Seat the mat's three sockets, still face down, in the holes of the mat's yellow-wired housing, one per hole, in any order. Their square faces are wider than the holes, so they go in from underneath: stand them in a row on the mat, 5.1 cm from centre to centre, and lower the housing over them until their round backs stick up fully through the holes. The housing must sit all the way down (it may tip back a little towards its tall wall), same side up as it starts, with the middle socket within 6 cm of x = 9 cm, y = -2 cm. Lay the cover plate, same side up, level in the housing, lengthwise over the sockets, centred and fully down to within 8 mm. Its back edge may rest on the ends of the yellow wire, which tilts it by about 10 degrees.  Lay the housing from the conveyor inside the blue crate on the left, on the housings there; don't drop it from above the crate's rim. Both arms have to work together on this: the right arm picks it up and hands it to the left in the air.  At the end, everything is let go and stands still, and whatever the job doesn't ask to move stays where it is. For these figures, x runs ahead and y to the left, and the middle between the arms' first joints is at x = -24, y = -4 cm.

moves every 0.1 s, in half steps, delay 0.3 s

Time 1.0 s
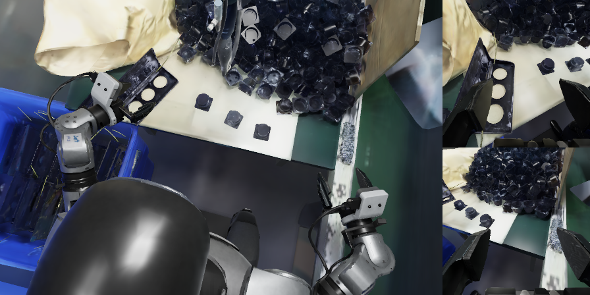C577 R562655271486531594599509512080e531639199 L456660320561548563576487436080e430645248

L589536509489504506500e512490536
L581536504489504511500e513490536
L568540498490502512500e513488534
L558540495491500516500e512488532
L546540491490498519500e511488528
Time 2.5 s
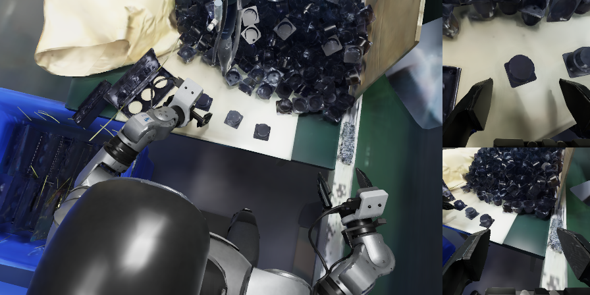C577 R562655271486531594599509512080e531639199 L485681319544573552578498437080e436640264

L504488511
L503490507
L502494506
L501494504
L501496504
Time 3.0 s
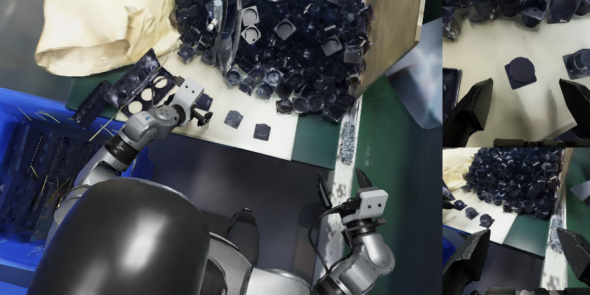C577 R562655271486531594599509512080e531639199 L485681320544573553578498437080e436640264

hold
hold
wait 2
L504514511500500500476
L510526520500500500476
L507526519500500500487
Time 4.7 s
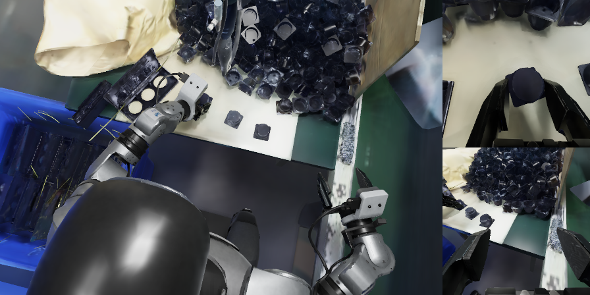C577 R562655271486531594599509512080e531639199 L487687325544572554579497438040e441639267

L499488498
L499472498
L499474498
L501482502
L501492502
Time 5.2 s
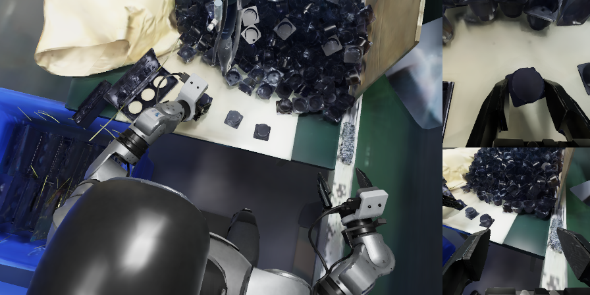C577 R562655271486531594599509512080e531639199 L487685325544572553578499437040e440639267

L499494503
L500494504
L499496503
hold
hold
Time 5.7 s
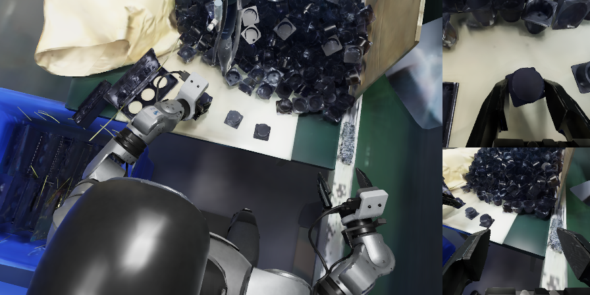C577 R562655271486531594599509512080e531639199 L487684324544572553578499437040e440639267

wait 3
L498502477500502500490
L495504459500506500490
L498504454500506500490
L500502461500506500490
L502504465
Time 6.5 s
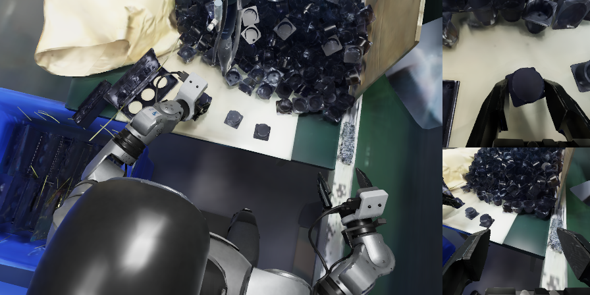C577 R562655271486531594599509512080e531639199 L486684321545572553577498437040e438640266

L499506470500506500490
L499506475
L500506478
L502504482
L501510487
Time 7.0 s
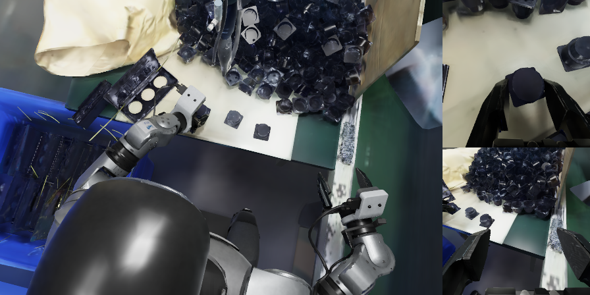C577 R562655271486531594599509512080e531639199 L486684315546572552575499434040e435642261

L500516489
L501520491
L500516494
L500512494
L500508494
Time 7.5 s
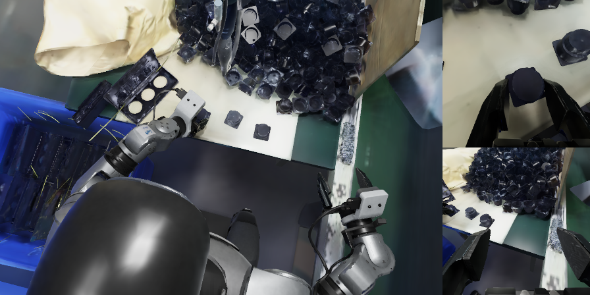C577 R562655271486531594599509512080e531639199 L486685313547572552575498434040e434642260

L500508494
L500508494
L500508494
L500506496
L501504497
hold
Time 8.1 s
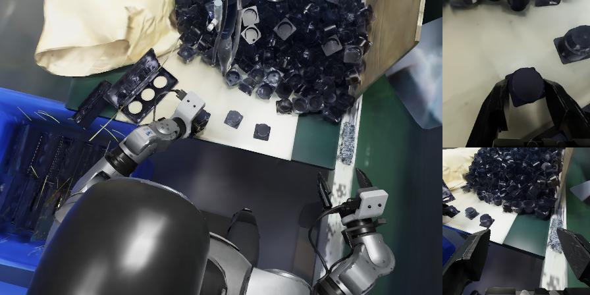C577 R562655271486531594599509512080e531639199 L486686313547572551575498434040e434642259

hold
hold
L504500499500502500490e496496506
L506498498e487486516
L501500497e479476525
L497502499e481478522
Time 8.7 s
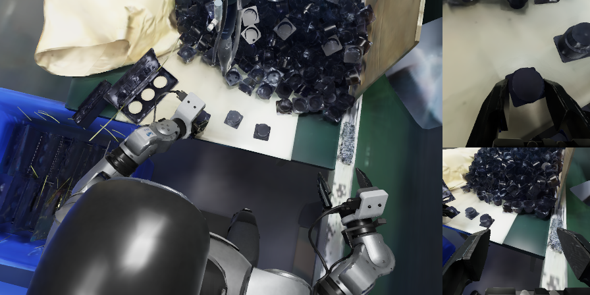C577 R562655271486531594599509512080e531639199 L486687313547572551575499433040e433642260

Le490488512
hold
hold
L496500501
L496500501
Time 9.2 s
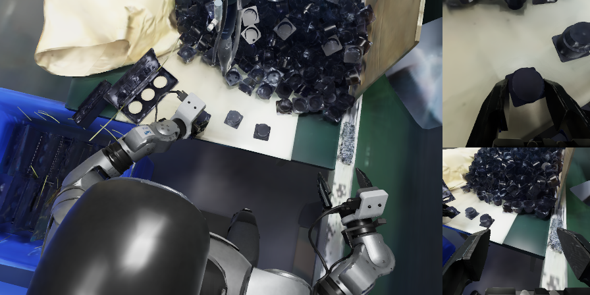C577 R562655271486531594599509512080e531639199 L486687312548571551574498432040e431639263

hold
hold
L498500501500498500517
L498500501500498500517
L500498500500500500512
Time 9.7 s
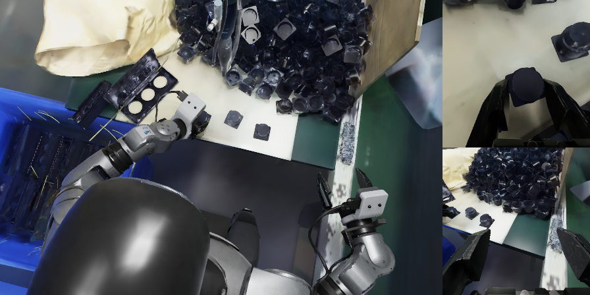C577 R562655271486531594599509512080e531639199 L486687312548572550574498433040e431639263

L501498502
hold
hold
hold
R483506513497496497476 L496476495
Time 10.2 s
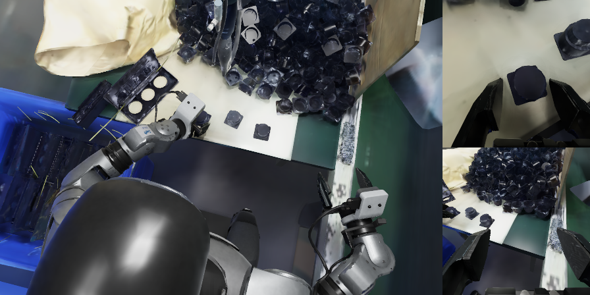C577 R562655271486531594599509512080e531639199 L485687312547573550574499433055e430639263

R467514525492490497476 L489454487
R454518537489486493486 L481444484500494500463
R450520538489486493500 L476450481499488498463
R450520538488486492500 L466470489497474499476
R448522539489486493500 L456484497497462499495
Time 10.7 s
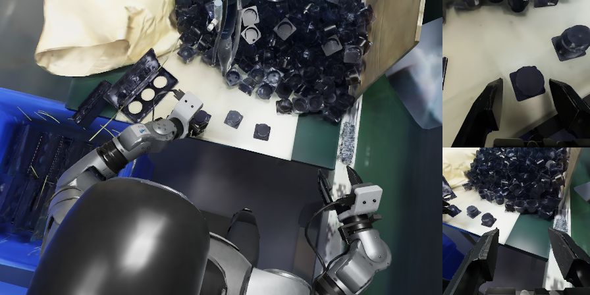C577 R558657274482534592598508516057e531640200 L484681311546572551575499434043e428638262

R448522537489486493500 L454494502497456499500
R448522537489486493500 L452496503497456499500
R448520537488486492500 L450496504497454499500
R448520539488486492500 L450498504497454499500
R448520537488486492500 L449498502497454499500
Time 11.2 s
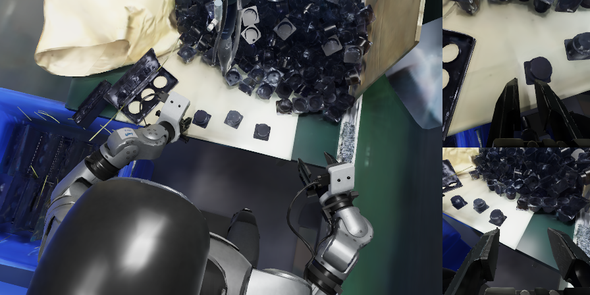C577 R548661282475543587597504525057e532641204 L475678310532573560589498455019e426640256

R448522537489486493500 L448498503498454501500
R448522537489486493500 L449500502497454499500
R448522537488486492500 L449502500497456499500
R449524534486486492500 L449502500497456499500
R449524534486486492500 L448502498496454501500
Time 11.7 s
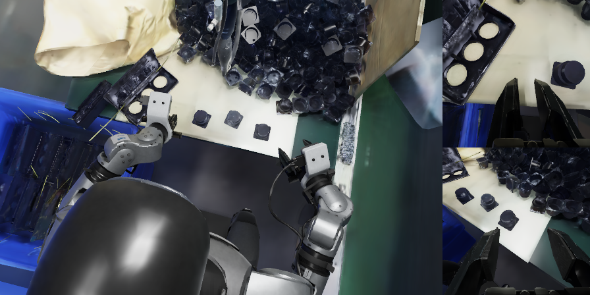C577 R537665290469550581594502535057e533642210 L465678312510574566599497489019e428644251

R449524534487486494500 L450504498496454500500
R447524535489486493500 L447506496496454500500
R447524535489486493500 L447506496496454501500
R448524537488486492500 L447506496496454501500
R448524537488486492500 L447506495494454502500
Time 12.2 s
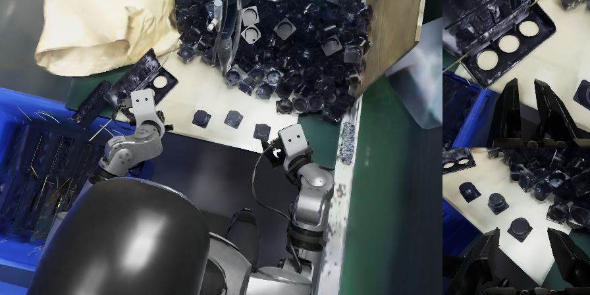C577 R527670298464559573590501544057e533643219 L454677313487575565597497523019e432646248

R447524535488486492500 L447504496496454501500
R465516522492490495500 L466504496496470501500
R469514520492492495500 L469504497499474503500
R470510522493492494500 L471502498499476503500
R468508527495490493500 L471502498498474501500e529506502
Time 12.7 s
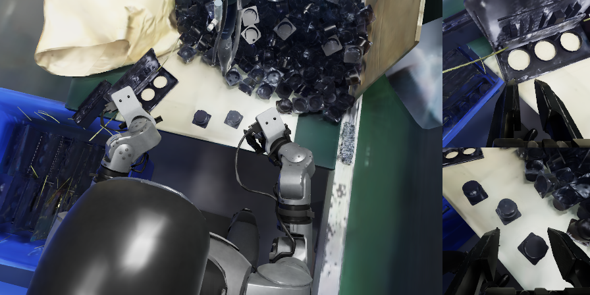C577 R517675305461566564586501551057e532643229 L444678313468577555585497553019e436647248

R477506517498492494500 L482502498498482501500e528506500
R478504515499494496500 L483504496497486503500
R479500517499494496500 L480502497498488505500
R477498519500494496500 L486502497497488503500
R481500518499494496500 L489502498499490503500
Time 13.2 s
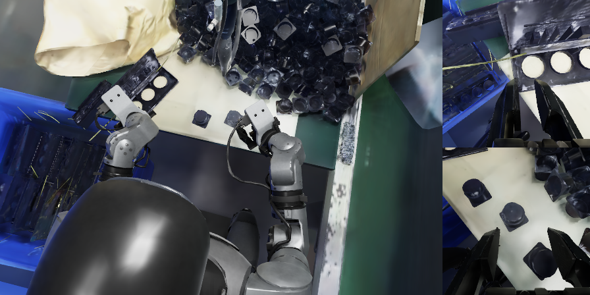C577 R513678307460570559584502555057e531642235 L439678313460577549575497566019e440648249

R480500516499494496500 L493502498499490503500e522502502
R483498517500494496500 L493502498499490503500e526502501
R480498516500494496500 L490500497497492503500
R486496514501494497500 L489500500
R487492511503496497500
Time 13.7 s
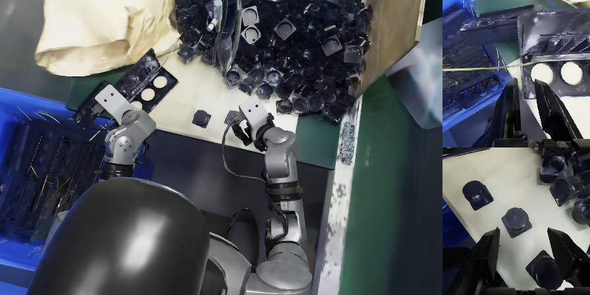C577 R510679309459572556582502557057e530641238 L436678313455578544567498574019e442648250

R490492508
R491490510 L504498500
R492490507 L506498500
R492490507 L506498500e510502498
R492490507 L504498500
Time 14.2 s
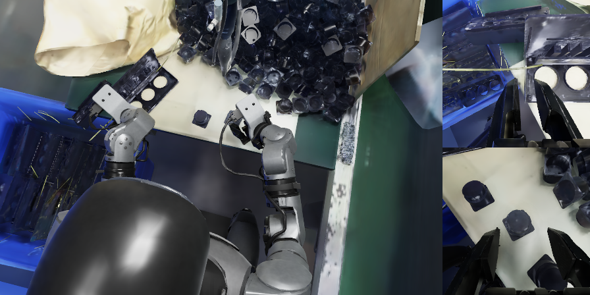C577 R509679310459573555582502558057e529641239 L434678313453578542565499576019e444648250

R496494506
R497496503
hold
hold
R493520505
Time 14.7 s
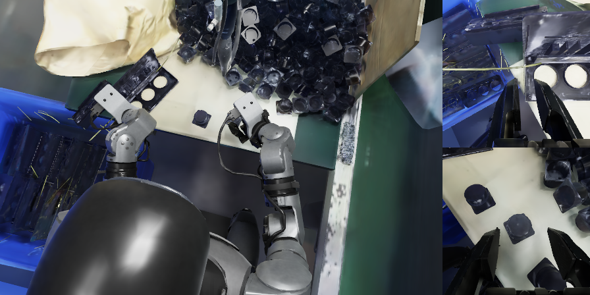C577 R508678311459572556581501559057e529640240 L435678313453577542567500575019e445648250

R488536509
R489536506
R491532505
R491528505
R493522505
R495518504
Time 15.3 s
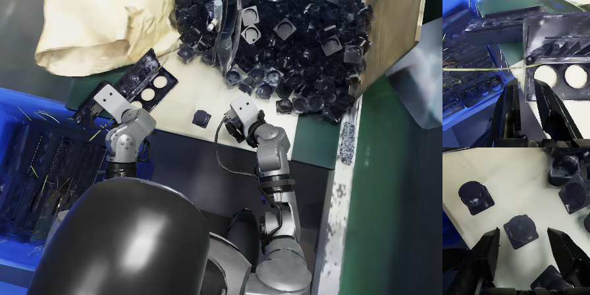C577 R507683312460572556581500559057e527640241 L434678313453577542566500575019e445648250

R496516506
R497512503499500503471
R498506501499500503471
R498502501499500503483
R500500500499500503489
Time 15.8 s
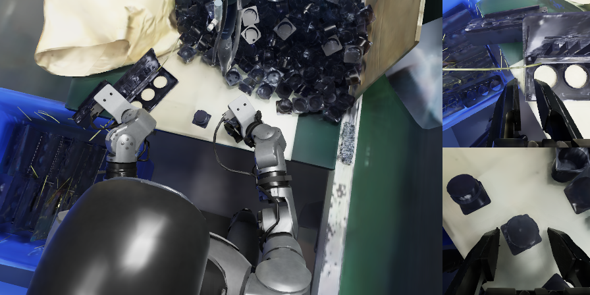C577 R506687313460573556581499559046e526640242 L435678313453577542566500575019e445648250

R499500498499502503489
R497500499499502503489
R499486498
R499472498
R497472499
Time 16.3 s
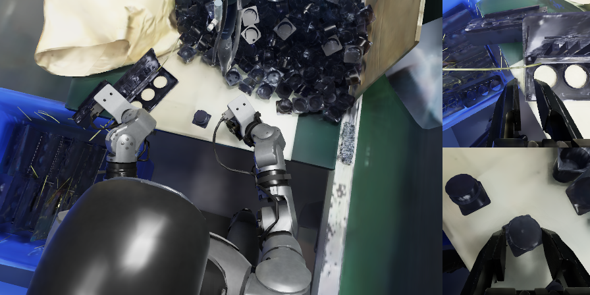C577 R506687314460573556581499559040e526640243 L435678313453577542566500575019e445648250

R502488499
R503500497
R503502497
R503502497
hold
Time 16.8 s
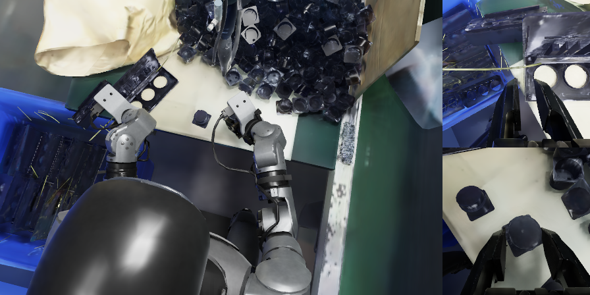C577 R505683314459572556581501558040e526640243 L435678313453577542566500575019e445648250

hold
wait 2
R481504490500494500490
R466506483500492500490
R459506481502490499490
R460502485502490499490
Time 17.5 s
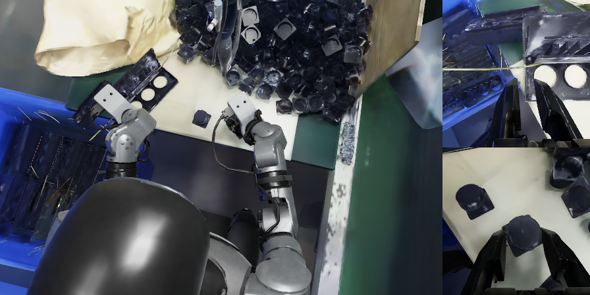C577 R505684313459573555581501559040e526640242 L435678313453577542566500575019e445648250

R470500490502492499490
R476500492
R483502494
R486506497
R489510498501498497490
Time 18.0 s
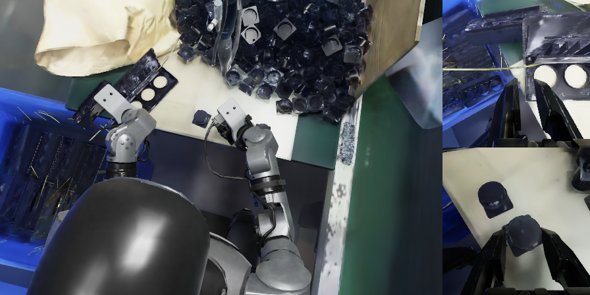C577 R498685309455572553577501564040e524641240 L435678313453577542566500575019e445648250

R485512499
R487516499
R489512498
R494506500
R494502500
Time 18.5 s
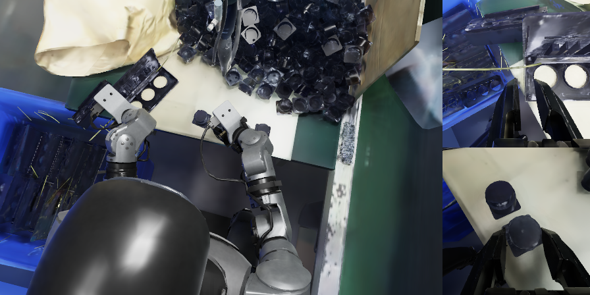C577 R496687309455573552577501564040e523642240 L435678313453577542566500575019e445648250

R496502500
R496502500
R496502500
hold
hold
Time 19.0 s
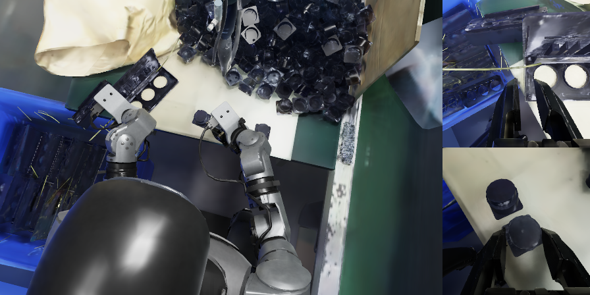C577 R495687309455573552576500565040e522642240 L435678313453577542566500575019e445648250

hold
hold
R500500500498498501517
R500500500498498501517
R500500500500500500513
hold
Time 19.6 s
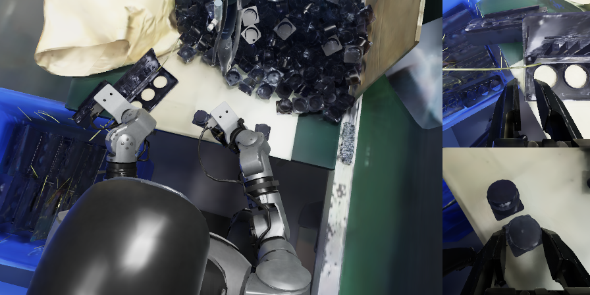C577 R495687309456573552576500565043e522642240 L435678313453577542566500575019e445648250

R501496504
hold
hold
R506480493
R510462488
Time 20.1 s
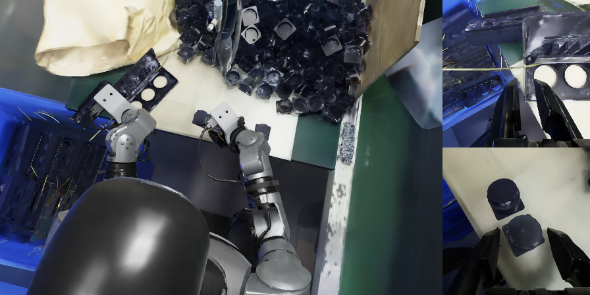C577 R495688309455573552576500565056e523642239 L435678313453577542566500575019e445648250

R519448482
R527448481
R547460482
R566472482
R572484486
R574490487
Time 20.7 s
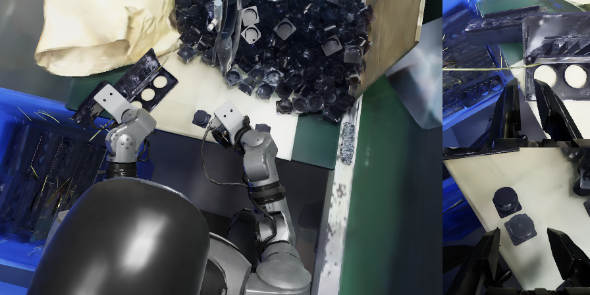C577 R499678306455572552576500565056e527642237 L435678313453577542566500575019e445648250

R570494488
R570496488500500504500
R547500493
R540504493
R538506492
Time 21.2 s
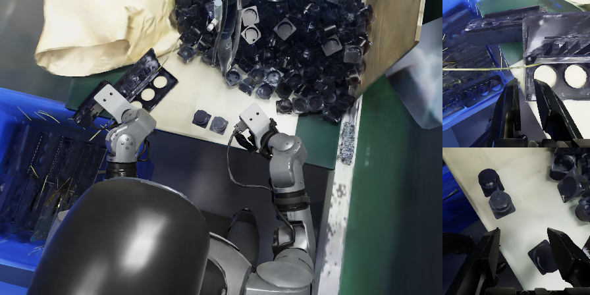C577 R514676303455573552575499566056e535641233 L435678313453577542566500575019e445648250

R544506492
R537506495
R532504494
R528504496
R528504496
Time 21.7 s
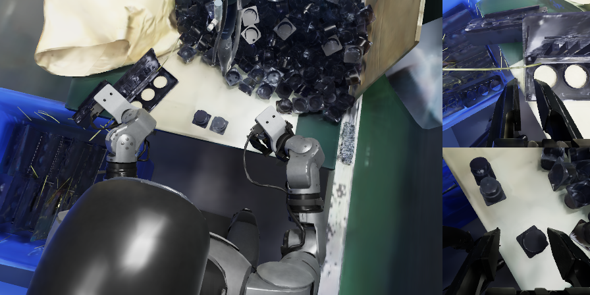C577 R521677302454572551575500567056e538639232 L435678313453577542566500575019e445648250

R526504496
R526502496
R524502495
R518502497
R514500497
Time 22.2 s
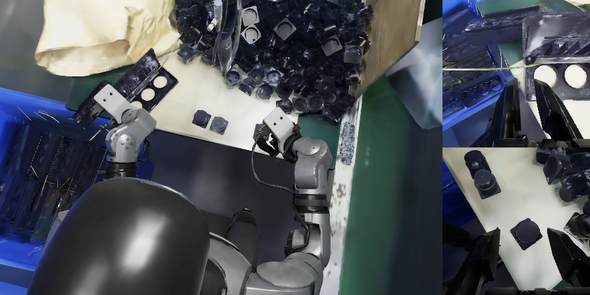C577 R525678301454572551574500567056e540639231 L435678313453577542566500575019e445648250

R512500498
R510498498
R511498500
R511498500
R508500499
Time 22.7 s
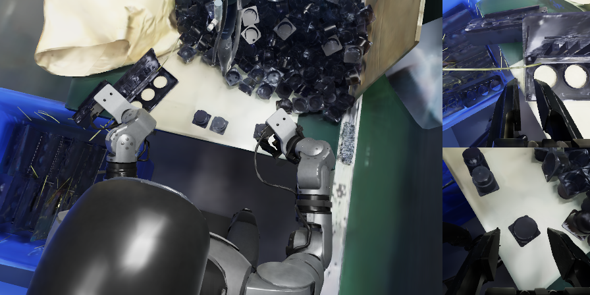C577 R526678301454572551574500567056e540639231 L435678313453577542566500575019e445648250

R506500498
R504502499
hold
hold
hold
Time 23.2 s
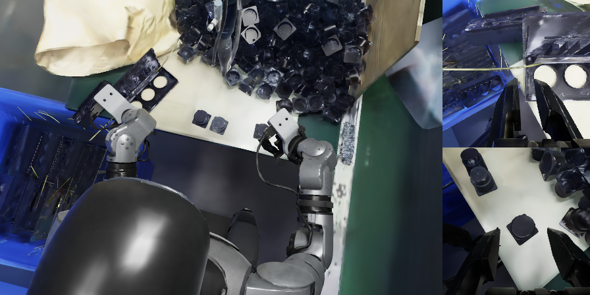C577 R527678301454572552575501566056e540638231 L435678313453577542566500575019e445648250

hold
R495520508
R492536512
R490536512
R487532511
R489530511
